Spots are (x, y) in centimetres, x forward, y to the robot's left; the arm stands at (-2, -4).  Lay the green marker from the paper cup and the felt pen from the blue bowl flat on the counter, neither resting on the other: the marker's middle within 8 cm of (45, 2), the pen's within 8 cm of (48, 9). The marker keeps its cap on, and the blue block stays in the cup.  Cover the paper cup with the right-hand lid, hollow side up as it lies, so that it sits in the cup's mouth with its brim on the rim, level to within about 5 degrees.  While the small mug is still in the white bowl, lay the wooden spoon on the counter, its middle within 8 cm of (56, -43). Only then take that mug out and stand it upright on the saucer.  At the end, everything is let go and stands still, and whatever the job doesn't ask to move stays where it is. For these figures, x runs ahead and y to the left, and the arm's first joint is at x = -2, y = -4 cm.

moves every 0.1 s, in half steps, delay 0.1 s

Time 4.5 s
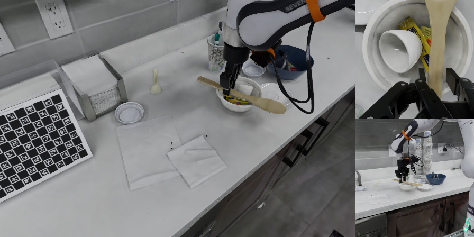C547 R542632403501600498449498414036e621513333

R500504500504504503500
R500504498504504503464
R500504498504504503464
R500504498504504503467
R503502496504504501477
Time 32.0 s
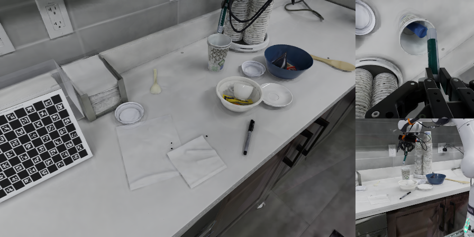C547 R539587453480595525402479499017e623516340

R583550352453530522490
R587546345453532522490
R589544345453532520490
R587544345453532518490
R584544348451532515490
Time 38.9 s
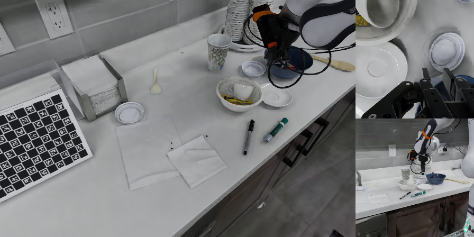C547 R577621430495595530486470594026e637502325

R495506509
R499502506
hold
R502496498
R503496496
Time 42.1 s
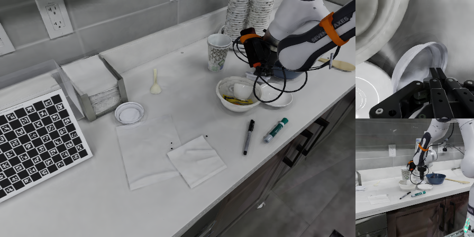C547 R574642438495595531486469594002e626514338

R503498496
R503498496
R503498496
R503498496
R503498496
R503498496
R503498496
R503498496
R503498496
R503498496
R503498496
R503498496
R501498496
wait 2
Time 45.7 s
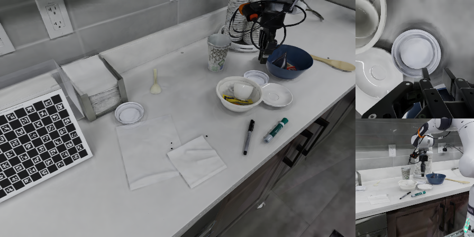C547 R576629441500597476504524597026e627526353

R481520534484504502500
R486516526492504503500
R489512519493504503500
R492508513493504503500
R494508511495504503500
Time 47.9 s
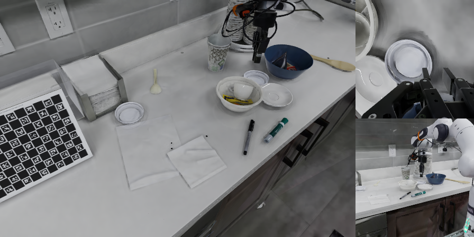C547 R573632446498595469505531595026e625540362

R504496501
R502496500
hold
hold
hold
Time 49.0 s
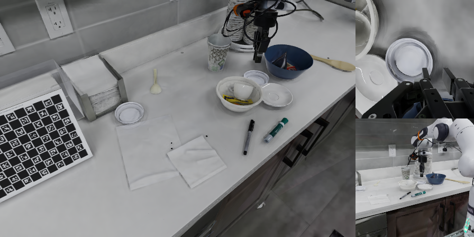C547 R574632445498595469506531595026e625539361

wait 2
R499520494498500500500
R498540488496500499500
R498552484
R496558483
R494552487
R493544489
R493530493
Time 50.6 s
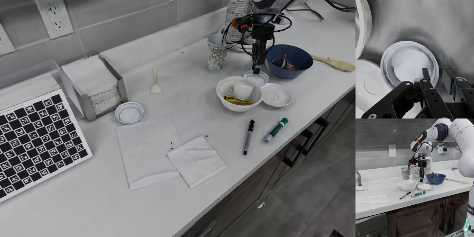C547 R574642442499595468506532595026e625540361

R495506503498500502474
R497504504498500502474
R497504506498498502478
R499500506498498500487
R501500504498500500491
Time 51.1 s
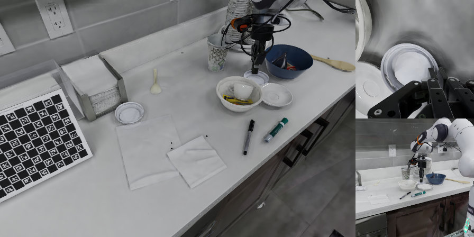C547 R573642442498595468506532595009e624540361

R502500500498500500492
R502500498498500500492
R503500496
R503500496
R503500496
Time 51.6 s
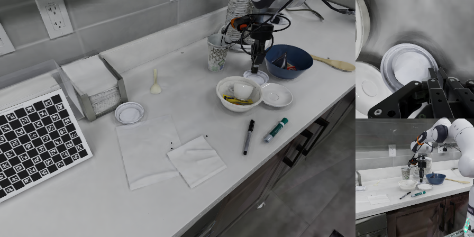C547 R573642443498595467506533594009e624541362

R501500496
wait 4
R496478499
R492456501
R489432505
R487416508
R485414506507480505492
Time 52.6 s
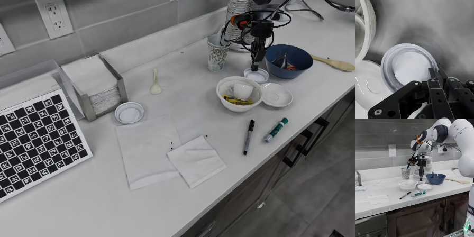C547 R572638442498594466505534594008e624541362

R485418504513460510492
R486422500518436515492
R488422498522420513492
R486424496524410514492
R484426496527406512492
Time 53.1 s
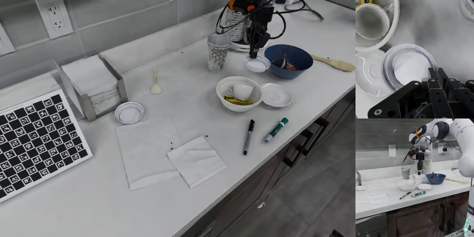C547 R568625444498596472472526592008e625537359

R480430495527404510492
R478432495527404508492
R475436494526402504492
R473438494526402502492
R468440496524402499492
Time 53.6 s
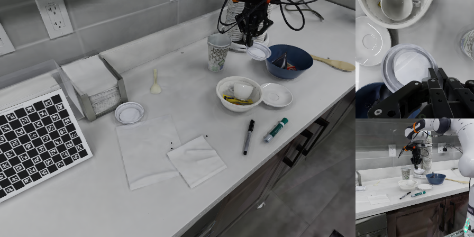C547 R561613444502599485422511562008e624530354

R464442497525402497492
R460444498525402495492
R456446500523400493492
R453448501524400489492
R451446503522400487492
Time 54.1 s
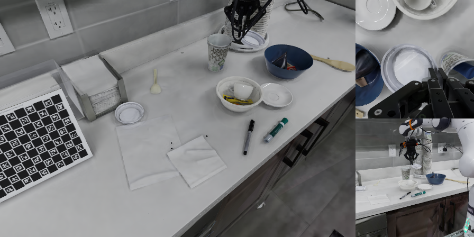C547 R552604443506600498400506506008e622526350

R449448507522402485492
R446450509520402485492
R446462513521402481492
R443474514519402478492
R443494514519404476492
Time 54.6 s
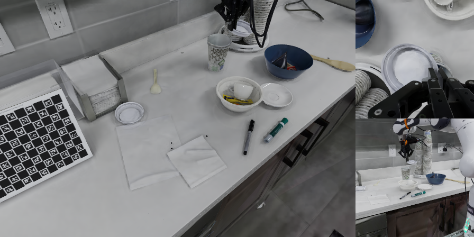C547 R543598442511599511416515448008e619526347

R439508516517408476492
R449516517515426480492
R457516518514442484492
R469506520512464490492
R479496519511478495492
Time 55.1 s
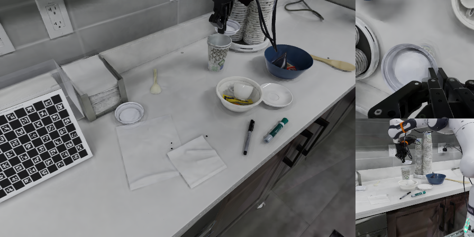C547 R535601442514596522453526416008e615528346

R483488518510488497492
R486484516510492499492
R486484516510494499492
R486486514510494499492
R488490510508496499492
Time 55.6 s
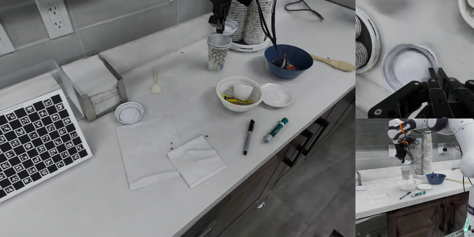C547 R535601443514596524456528414008e615529347

R491496507506498501492
R495500503
hold
hold
R504500501
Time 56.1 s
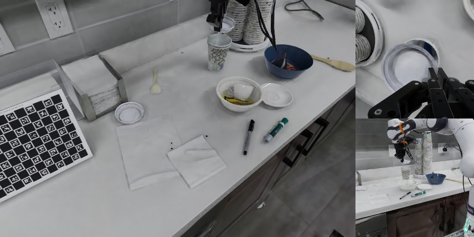C547 R533600444513595527458530414008e614529346

hold
hold
hold
hold
hold
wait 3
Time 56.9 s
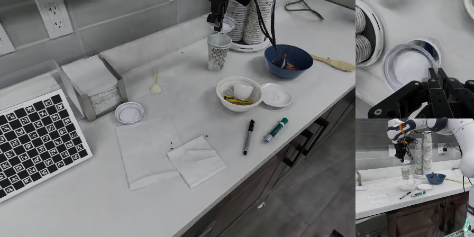C547 R533600444514595528458531415008e614529346

hold
R502518500498500498492
R501536504496500497492
R499558504
R497574506496500497492
R495568505
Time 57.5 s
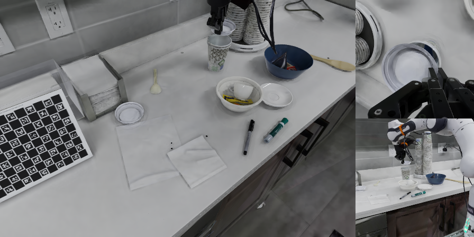C547 R534605444515595526458530415008e614531347

R495556505
R495540503
R497528504
R498518502
R500510502
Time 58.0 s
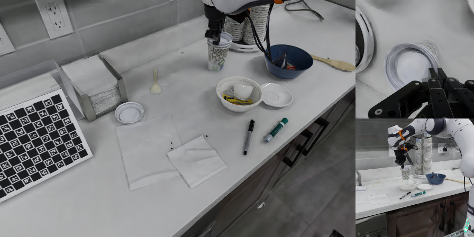C547 R533613445515595526458530414007e613533348

R500508500
R500508500
R500508500
R500508500
R500506500498500500519
R500506500498500500519
R500506500498500500518
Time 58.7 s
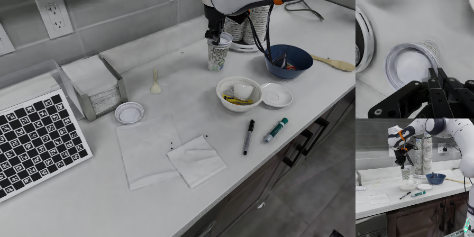C547 R533614445515595526458530414017e613534349

R498502500500500500509
hold
R498494502
R498494502
R498494502
R498494502
R500494500
R500496500
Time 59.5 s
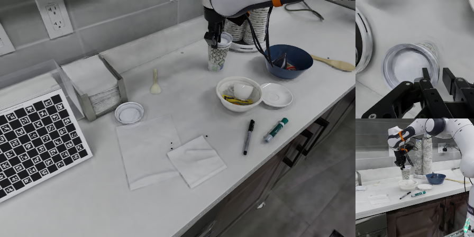C547 R533614445515595526458530414026e612534349

hold
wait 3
R500476500
R502456500
R510438489482482497500
R519428476463466493500
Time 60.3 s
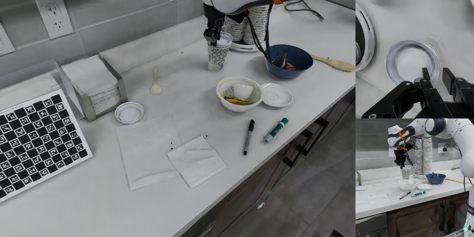C547 R533611446515595526458530414026e613534349

R538452449444450496500
R548482432433440501500
R560520418428434508500
R570538407426432512500
R575542396425430520500
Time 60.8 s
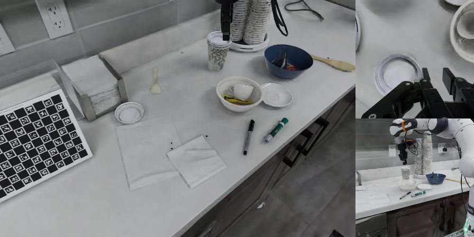C547 R541604436514599500486502401026e617533352

R579542386424430524500
R574542387429432528500
R570542391433436531500
R553536409445448529500
R539528427456460524500
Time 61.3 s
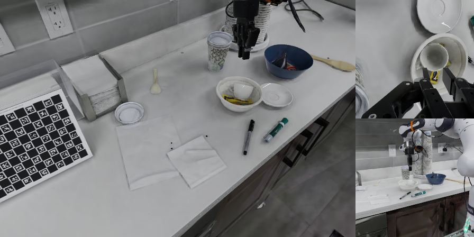C547 R555614420510593464527463411026e626532357

R519514448471476518500
R505504464482486514500
R497500475488492510500
R497496481491494509500
R496496483491496509500
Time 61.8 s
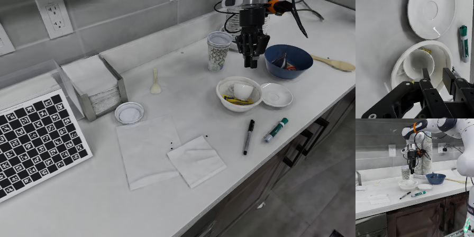C547 R559617415510588454540455420026e630532359

R498494486491496509500
R502496488493498507500
R503496492495498503500
R503498494
R501496496
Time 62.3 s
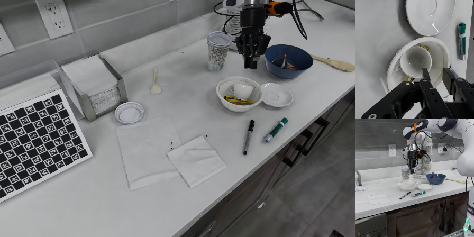C547 R558617413507587451543453423026e630532359

R500496498
hold
hold
hold
hold
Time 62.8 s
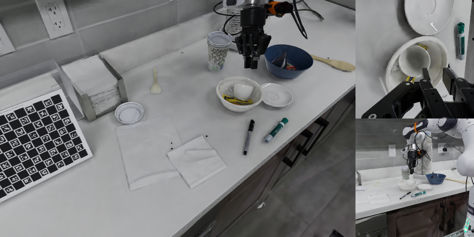C547 R558616413507587451543453423026e630532359

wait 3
R503518492500498500500
R504536482500496498500
R506558473500494500500
R507576467
R508572471
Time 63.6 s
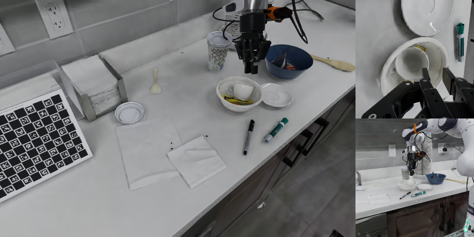C547 R559620409509586450544451424026e631531359

R510558475
R508540483
R506528489
R503516496
R500508502
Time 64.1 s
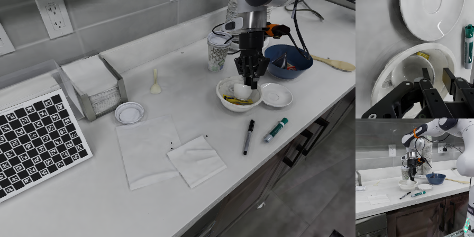C547 R560631404510586449544451425026e632530358

R499504506
R497502508
R497504508
R495504507
R495504505502498502474
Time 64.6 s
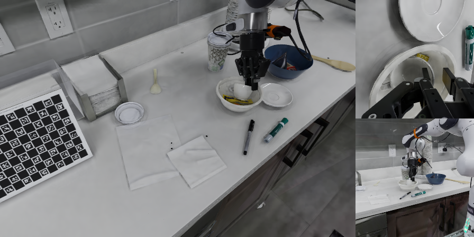C547 R560631404509586450545452425026e632529358

R497502504502500500474
R498502502500500500478
R498500502500500500487
R500500500500500500494
R500500500500500500495
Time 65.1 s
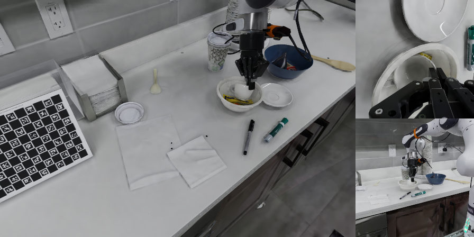C547 R560631405509587451545453424006e632529357

R500500500500500500495
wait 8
R500478500
R500456500
R500414500
R500378498
R512372498518510486495
R525384497540520473495
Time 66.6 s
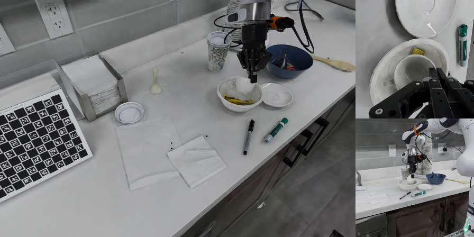C547 R560622405508588452545454423006e633525354

R560428490558530464495
R595470485573534456495
R626504483581538457495
R644520480583540459495
R628530480571534470495
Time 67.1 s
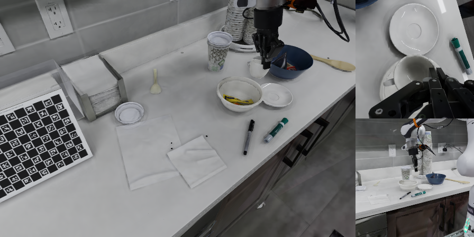C547 R570612407520596483523478405006e636509338

R604532478560526478495
R567536483538516487495
R536540491523510493495
R514526498515504496495
R501514506510502497495
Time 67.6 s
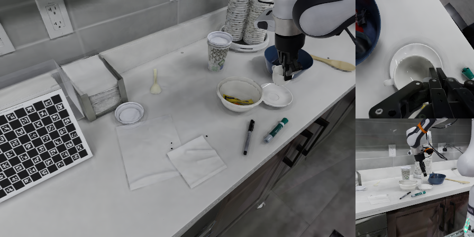C547 R586620403530595505508503400006e641500324

R495502507508502497495
R493496509508502497495
R491494509508502497495
R491494509508500497495
R491494507507500497495
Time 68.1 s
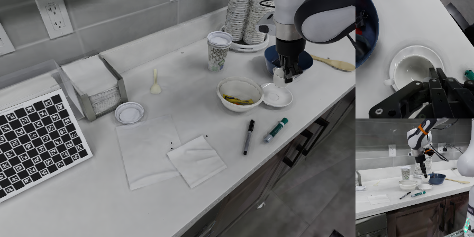C547 R587620403530595507508504400006e641500324

R493496505
R495498503
R497498504
hold
hold
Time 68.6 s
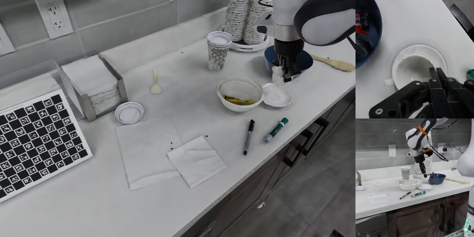C547 R586620404531594509508507401006e641500324

hold
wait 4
R501520496
R499538494500500502495
R499558494
R497572493
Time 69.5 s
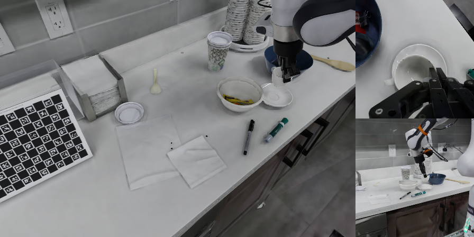C547 R586621404532594509508507401006e641501325

R497568495
R498558498
R498544500
R500534502
R502522502
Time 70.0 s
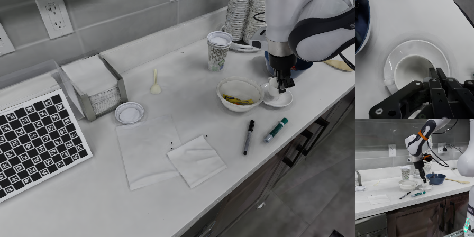C547 R585631403532594508508506401006e639503329

R502516502
R502510500
R502508500
R502508500
R502508500
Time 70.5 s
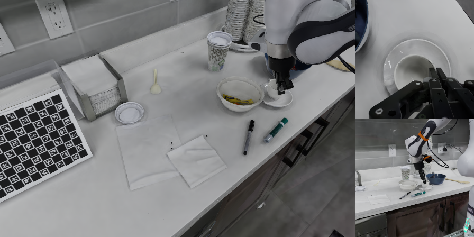C547 R585632403531595508508506401006e639504330

R502508500504500503521
R502504498502500502521
R503502496502500502519
R501500496500500500510
R501496496
